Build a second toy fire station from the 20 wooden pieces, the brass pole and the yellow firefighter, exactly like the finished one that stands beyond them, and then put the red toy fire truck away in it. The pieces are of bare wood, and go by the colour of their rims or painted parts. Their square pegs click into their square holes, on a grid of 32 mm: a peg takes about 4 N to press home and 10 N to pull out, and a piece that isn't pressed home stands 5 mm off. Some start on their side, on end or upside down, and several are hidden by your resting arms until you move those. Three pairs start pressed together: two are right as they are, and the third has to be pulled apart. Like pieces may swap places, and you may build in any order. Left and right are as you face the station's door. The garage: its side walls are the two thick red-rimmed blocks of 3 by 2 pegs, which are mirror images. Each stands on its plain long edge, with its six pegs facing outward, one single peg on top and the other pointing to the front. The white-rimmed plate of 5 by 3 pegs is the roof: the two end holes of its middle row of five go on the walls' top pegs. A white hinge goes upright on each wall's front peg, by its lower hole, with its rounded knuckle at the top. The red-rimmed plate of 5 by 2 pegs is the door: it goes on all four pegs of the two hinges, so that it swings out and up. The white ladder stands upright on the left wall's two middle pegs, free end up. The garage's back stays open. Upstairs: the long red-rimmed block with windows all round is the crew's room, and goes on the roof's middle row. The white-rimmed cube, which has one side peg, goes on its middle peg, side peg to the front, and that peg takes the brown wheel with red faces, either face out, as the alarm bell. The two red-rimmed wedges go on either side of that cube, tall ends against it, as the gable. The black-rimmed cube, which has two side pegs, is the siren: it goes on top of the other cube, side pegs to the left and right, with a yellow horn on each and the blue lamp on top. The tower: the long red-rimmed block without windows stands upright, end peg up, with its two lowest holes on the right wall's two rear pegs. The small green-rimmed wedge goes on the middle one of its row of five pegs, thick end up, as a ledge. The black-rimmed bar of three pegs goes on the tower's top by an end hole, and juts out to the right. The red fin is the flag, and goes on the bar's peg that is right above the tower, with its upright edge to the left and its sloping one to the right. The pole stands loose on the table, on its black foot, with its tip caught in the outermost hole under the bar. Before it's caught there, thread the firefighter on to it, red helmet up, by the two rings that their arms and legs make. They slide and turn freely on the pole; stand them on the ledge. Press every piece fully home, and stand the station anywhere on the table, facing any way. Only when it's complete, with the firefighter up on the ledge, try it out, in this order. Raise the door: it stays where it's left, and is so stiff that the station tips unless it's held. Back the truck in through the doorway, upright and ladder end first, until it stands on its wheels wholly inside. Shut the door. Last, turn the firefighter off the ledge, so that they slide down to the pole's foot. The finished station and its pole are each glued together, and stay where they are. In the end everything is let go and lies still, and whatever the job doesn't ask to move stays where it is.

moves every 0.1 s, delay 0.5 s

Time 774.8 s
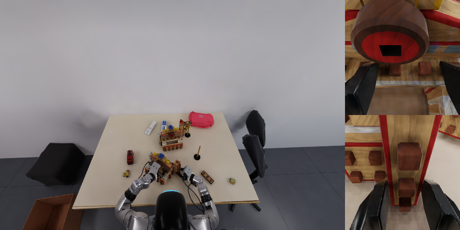C546 R513742347419528551553499585031e558726279 L485729347546550573585500447066e437717286

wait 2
L500500500500500500460
L500500500500500500460
L501501499500500500460
L501500500501500500460
L500500500501500500460
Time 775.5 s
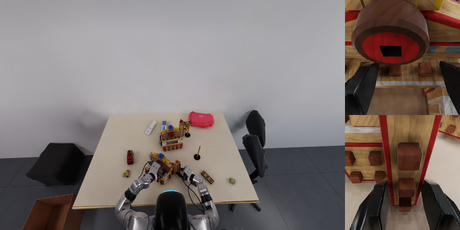C546 R512742347419528551553500585031e558726279 L485729347546550573585500447066e437717286

L501500499500500500460
R496497501501498502490 L503503496499501500490
R493495501502498502490 L506506493497503500490
R490493502502497503490 L508509490495504499490
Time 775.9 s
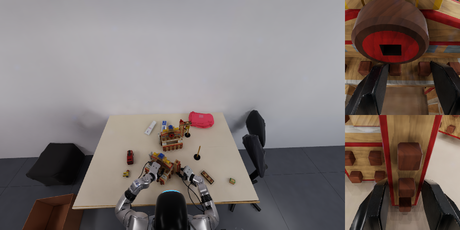C546 R512742347419528551553499585031e558726279 L485729347546550573585500447046e437717286

R488490502503497503490 L510512487494506499490
R485488502504496504490 L513514485492507499490
R484486502505496505490 L515517482491508498490
R481484502505495505490 L518519478489510498490
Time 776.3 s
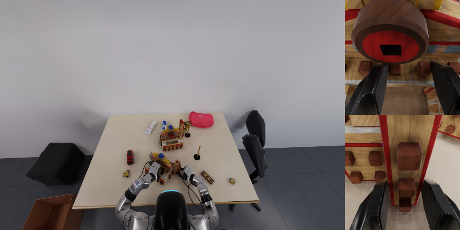C546 R512742348419528551553500584031e558726279 L485729347545550574585500448046e437717286

R479482501506494506490 L520522475488511498490
R480482500506494505490 L520521475488511498490
R482482499506494505490 L519521475488511498490
R487486498504496504490 L515516480491509498490
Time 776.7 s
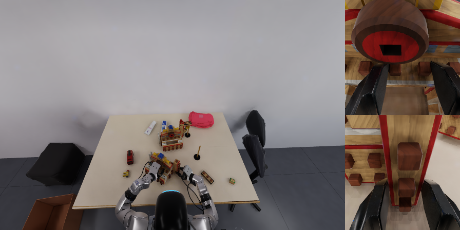C546 R512742348419527551553500585031e557726280 L485729348545550574586500448046e437717286

R490489498503496503490 L512512485493507499490
R492491498503497502490 L509509488495506499490
R494493498502497502490 L507507490496505499490
R496494498502498501490 L506505492497504500490
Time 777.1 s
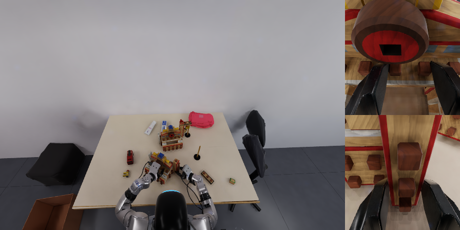C546 R511742349419527551553500585031e557726281 L485729348544550575586500449046e438717286

R496495498502498501490 L507505492497504499490
R497496498 L505504494498504500490
R498497498501498501490 L504503495499503500490
R500498498501499500490 L503501497500502500490
R501500498 L502499499
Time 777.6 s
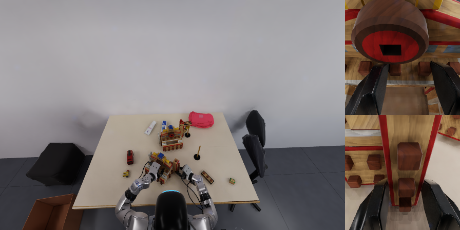C546 R511742349419527551553500585031e557726281 L485729348544550575586500449046e438717286

L502500499
L502500498
L502500499
L502500499
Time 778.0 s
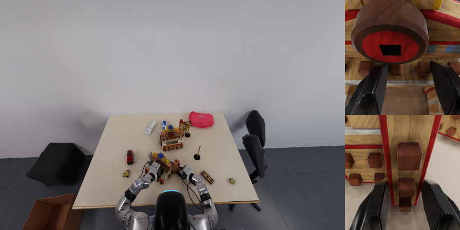C546 R511742349418527551553499585031e557726281 L485729348544550575586500449046e437717286

L502500499
L502500499
L502500498
L502500498
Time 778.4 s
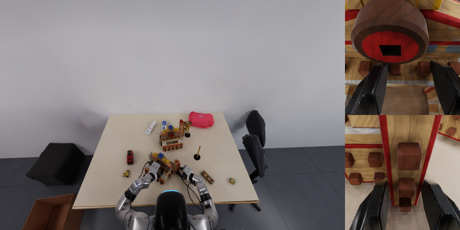C546 R511742348418527551553499585031e557726281 L485729348544550574586500448046e437717286

L502500499
L502500499
L502500499
L502500499
L502500499
L502500499
R496497500500499501490 L504502496499502499490
R492493501501498502490 L506505493497503499490
R489491502502498503490 L509507490495504498490
R485488502503497504490 L512509488494506498490
R483485502504496505490 L515512485492507497490
R480482502505495506490 L518514481491509497490
R477479502506494506490 L520516478490510496490
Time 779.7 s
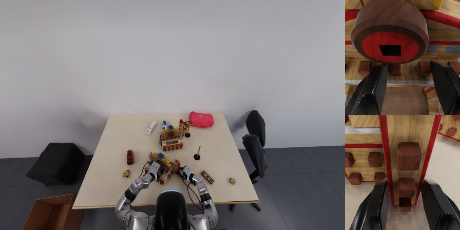C546 R511742348418527551552499585031e557726281 L485729348545550574585500448046e437717286

R475476501507494507490 L523518475488512496490
R476477500507494507490 L523517475489512496490
R478477499507494507490 L523517475489512496490
R484482499505495505490 L518513481492510497490
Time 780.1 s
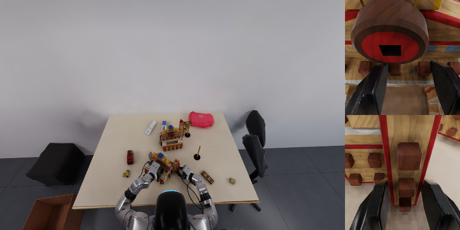C546 R511742349418527551552500585031e557726281 L484729348544551574586500449046e437717286

R488486498504496503490 L514509485494508497490
R491489498504496503490 L511507488495506498490
R494491498503497502490 L509505490496505498490
R496492498503498501490 L507504492497504499490
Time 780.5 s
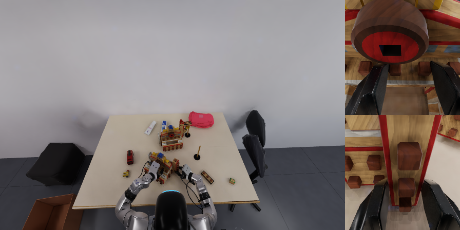C546 R510742350418527551553500585031e556726282 L484729348543551575586500450046e437717286

R496493499502498501490 L507504493497504499490
R497494499 L506503494498503499490
R498496500501499501490 L505502496499502499490
R500498499501500501490 L503500498500501499490
R501499499500500500490 L501499500501501500490
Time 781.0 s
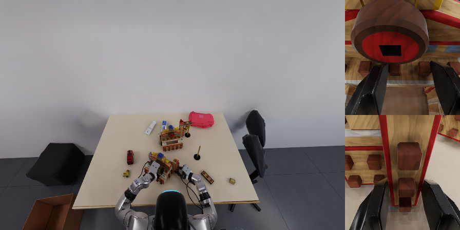C546 R510742349418527550552500585031e557726282 L484729348544551574586500449046e437717286

hold
L502499499
hold
hold
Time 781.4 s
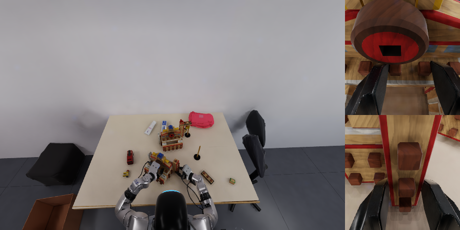C546 R511742349418528550552499586031e557726282 L484729348544551574586500449046e437717286

hold
hold
hold
hold
